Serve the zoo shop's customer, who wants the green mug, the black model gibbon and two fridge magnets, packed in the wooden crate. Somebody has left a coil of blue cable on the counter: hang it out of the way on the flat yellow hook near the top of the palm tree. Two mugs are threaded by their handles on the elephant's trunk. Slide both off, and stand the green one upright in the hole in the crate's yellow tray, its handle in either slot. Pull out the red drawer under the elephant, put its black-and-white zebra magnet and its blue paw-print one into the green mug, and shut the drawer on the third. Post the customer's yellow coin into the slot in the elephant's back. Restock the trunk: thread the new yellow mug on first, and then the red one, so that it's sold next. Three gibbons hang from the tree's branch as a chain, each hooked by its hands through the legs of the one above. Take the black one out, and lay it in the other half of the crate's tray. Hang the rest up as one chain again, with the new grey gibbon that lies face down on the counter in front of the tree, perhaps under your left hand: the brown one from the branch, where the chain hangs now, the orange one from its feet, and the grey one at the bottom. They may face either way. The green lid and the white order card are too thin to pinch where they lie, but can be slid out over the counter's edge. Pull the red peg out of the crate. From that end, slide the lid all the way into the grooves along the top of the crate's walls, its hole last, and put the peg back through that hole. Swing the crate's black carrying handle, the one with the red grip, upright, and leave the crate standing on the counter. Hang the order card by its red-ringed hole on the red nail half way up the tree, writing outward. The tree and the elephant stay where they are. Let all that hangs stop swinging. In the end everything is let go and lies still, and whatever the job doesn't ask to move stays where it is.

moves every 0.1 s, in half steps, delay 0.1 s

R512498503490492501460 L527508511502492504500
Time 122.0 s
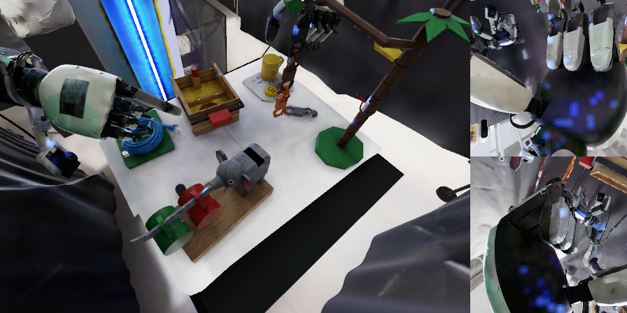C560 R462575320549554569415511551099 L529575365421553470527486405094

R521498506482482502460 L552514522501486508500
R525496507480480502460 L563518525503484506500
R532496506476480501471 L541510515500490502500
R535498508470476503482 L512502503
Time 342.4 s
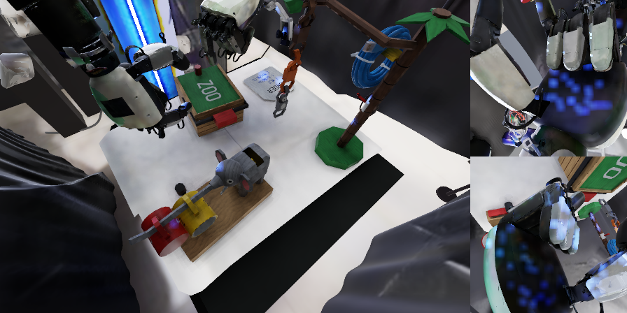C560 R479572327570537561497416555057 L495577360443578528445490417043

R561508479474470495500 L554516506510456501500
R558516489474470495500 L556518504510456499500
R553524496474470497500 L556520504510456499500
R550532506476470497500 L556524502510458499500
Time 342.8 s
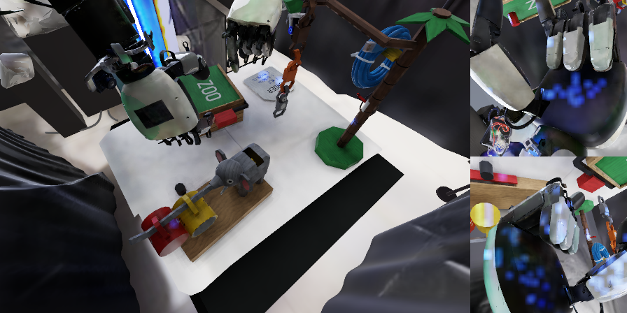C560 R489574323558548566483428567057 L507580360439578513471494404043

R551534512476468495500 L556526502512458501500
R533522512486480496500 L556528500512458501500
R515508508496492498500 L559528499512456501500
R504502502 L558530501512456501500
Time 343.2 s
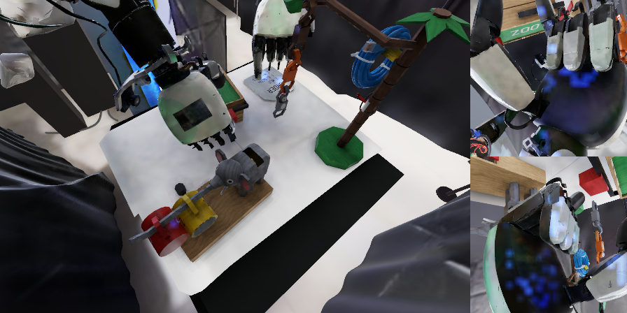C560 R497579325548555568469437572057 L518585360440580502498500400043

R500500496 L554528502512458501500
L530518501508472503500
R498500496 L522514501506476505500
L528516503506478501500
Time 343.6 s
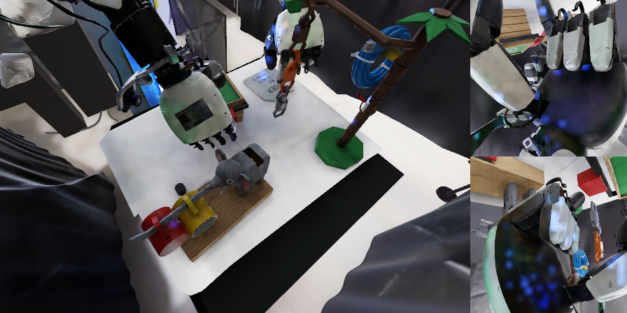C560 R497579325548555569469437572057 L529590361442581493522507403043

L528516503508476503500
L520510502506484501500
L514508504506486503500
L512508503506488501500
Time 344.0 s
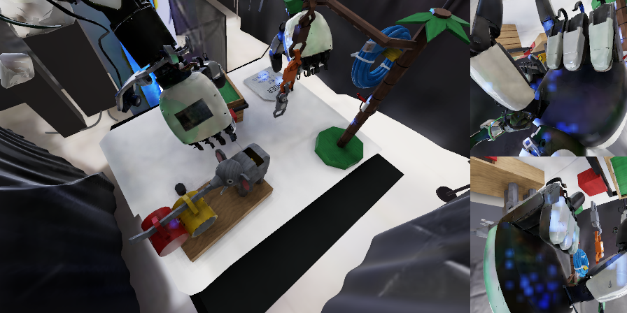C560 R497579325548555569469437572057 L533592362443582491533512406043

L512506503504488500500
L508504503504488502500
L509506505504490500500
L510506503504490500500
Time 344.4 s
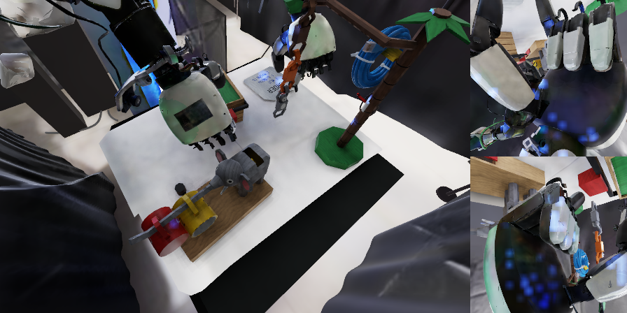C560 R496579324548555568470437572057 L536594363444582490540516410043

L510506503504490500500
L504504500502492502500
hold
hold
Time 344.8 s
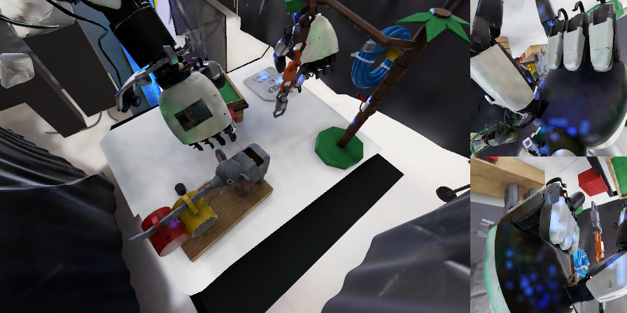C560 R496579324548555568470437572057 L537595364444582489544518412043

hold
R502516498
R502534496
R502544496498500500500
R504546500
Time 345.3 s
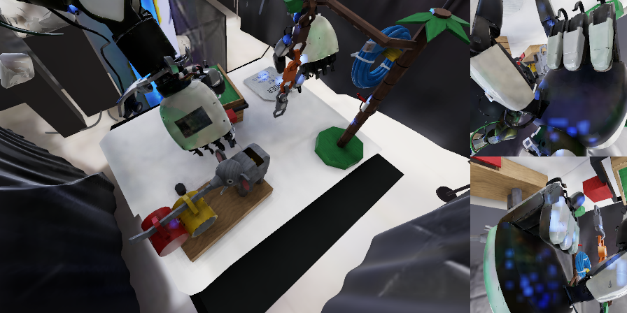C560 R496583323549555568470438572057 L537595364444582488545518412043

R504528504
R502512504
R494500517
R487498529
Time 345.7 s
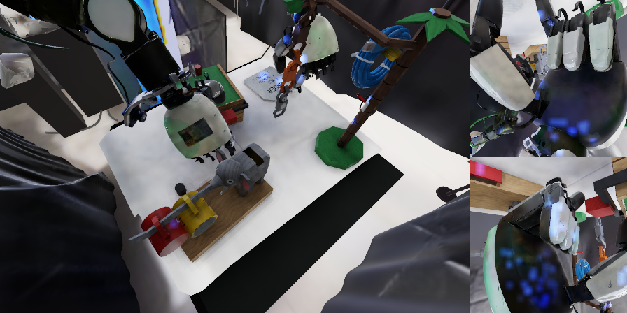C560 R496587323549556567470438573057 L537595364444582488545518412043

R489476529492500497500
R494456517487500494500
R494440515479498490500
R494436521477498489500
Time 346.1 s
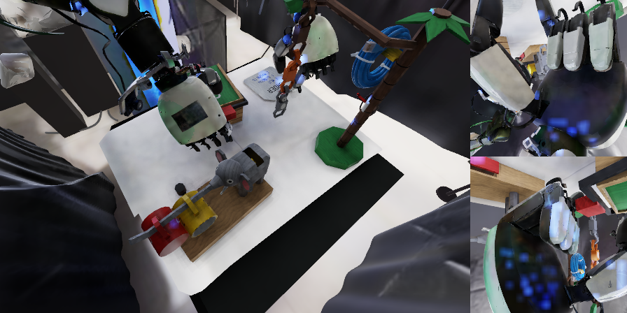C560 R495581327551559562468446578057 L537595364444582488545518412043

R486438531477498489500
R483440538477500489500
R479448546477498489500
R476454552477498491500
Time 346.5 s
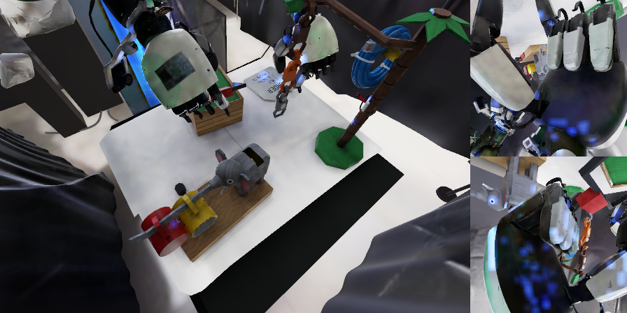C560 R493571331556564553466460585057 L537595364444582488545518412043

R474468553479498492500
R476478554483496494500
R479488546486496496500
R483492538490498497500
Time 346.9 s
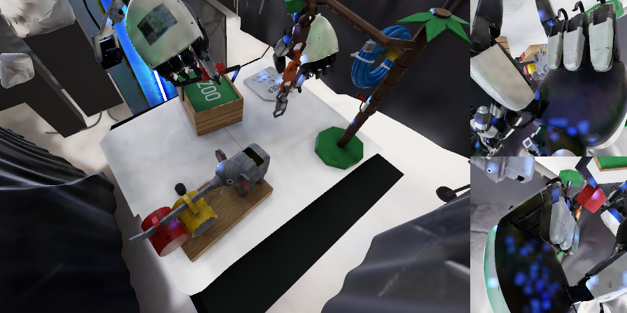C560 R489565339559568544463474589057 L537595364444582488545518412043

R486496533490498497500
R489496529492498497500
R491498523
R494500521496498500500
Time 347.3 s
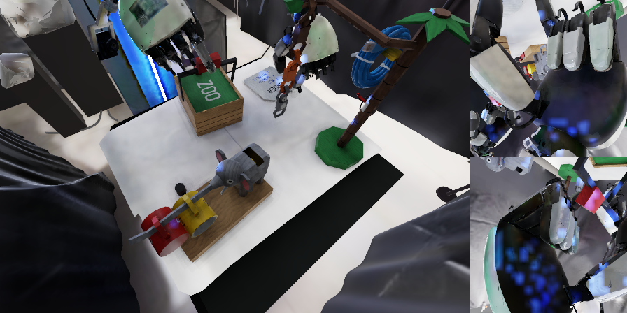C560 R486564344561569539463481591057 L537595364444582488545518412043

R494500519494498497500
R492500521494498497500
R491500523494498499500
R494500519
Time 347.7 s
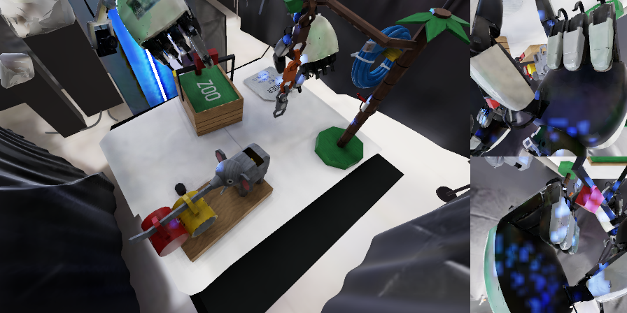C560 R485564346562569537463485592057 L537595364444582488545518412043

R498500514
R499500508
R499500506
R499500506
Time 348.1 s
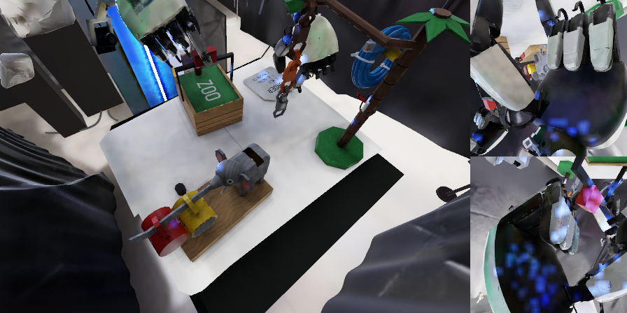C560 R485563347562570536462486592056 L537595364444582488545518412043

R500500504
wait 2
R500500504 L502510500
R497500506 L506522503
R497500506 L508530503
L508530503500500500500
R505498489 L504520500
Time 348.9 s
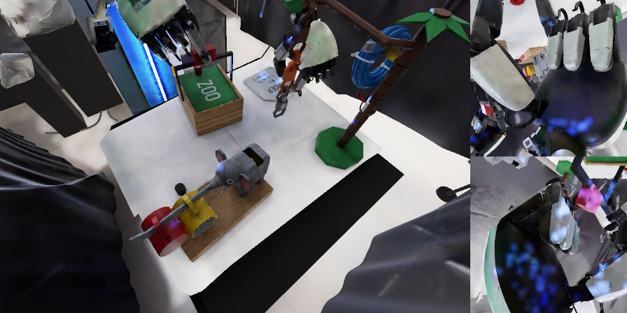C560 R484563348562570536462486591056 L538599364443581486546517413044

R513496477 L502510502
R510480479 L495504511
R506464481 L490502521
R504448486 L484502532
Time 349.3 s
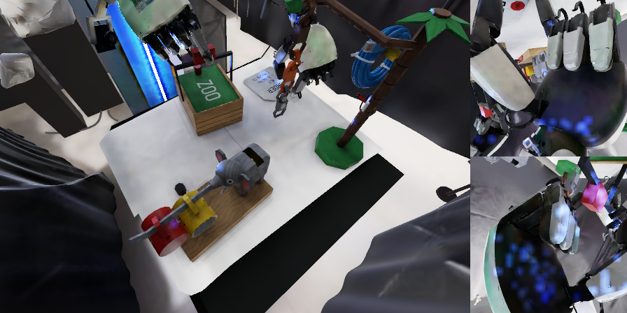C560 R486562347560570538461485591056 L538599364444581485546516413044

R503440488 L481502540
R503458492 L475502545
R503480494 L472504547
R498496496 L468504549
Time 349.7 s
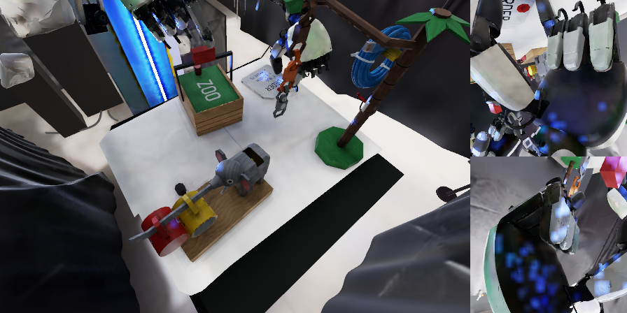C560 R486553346561570537461486591056 L536599371446582484547514413044

R498498496 L466504550
R498498496 L464506552506502503500
L464506552506502503500
L464508552506502503500
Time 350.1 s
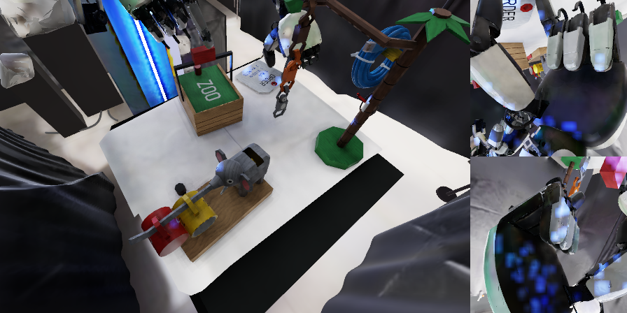C560 R486553346561570537462485591056 L532598377446583484547513413044

L462508552506502503500
L469508539506502505500
L479508524507502505500
L484510516507502505500
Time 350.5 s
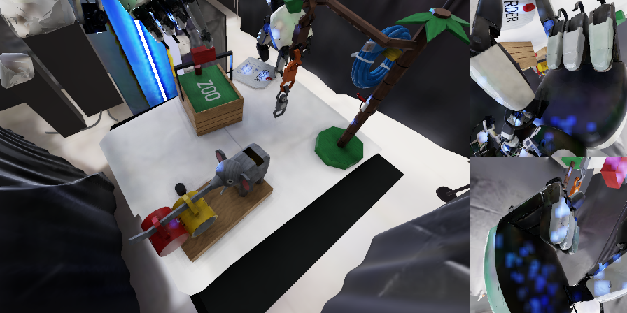C560 R486553345561570537462485591056 L529598383447583483547513413044

L492504503506502505500
L498498496506502505500
L499498494506502505500
L498492496
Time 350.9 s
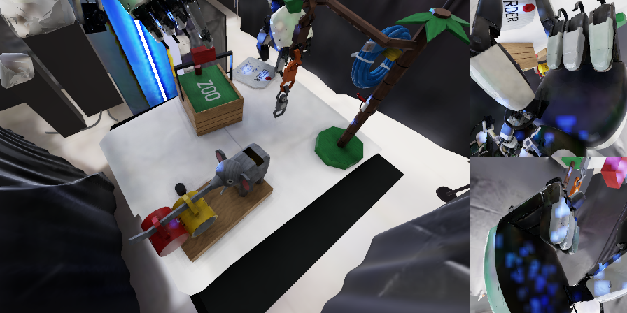C560 R486553345561570537462485591056 L529598382446583486547515413044

L498486496
L500484498
L502482496
L502484498
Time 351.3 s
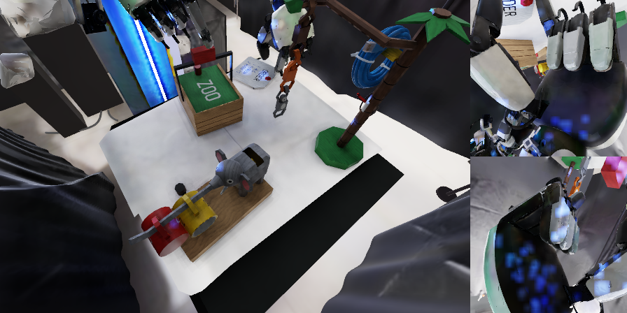C560 R486553345561570537462485591056 L529596381445582487546517413044

L500482496
L500486498
L498490500
L498496502
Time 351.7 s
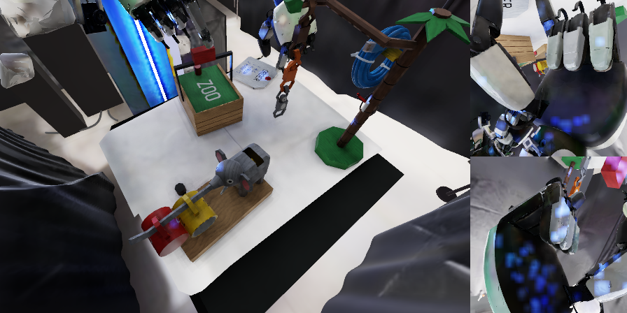C560 R486553345561570537462485591056 L529593381445583487546517413044

hold
hold
hold
L488500515501486510481
L481502528502472518481
